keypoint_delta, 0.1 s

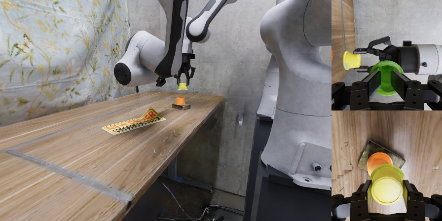R 98 106 1026, 1 100 0, 92 -1 -40, 39. L -1 34 864, 41 1 91, -1 -100 1, 20. Camera 254, 0 25 97, 100 0 0

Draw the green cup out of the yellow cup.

R495516503533500486461501515 L500500500500470501501530500
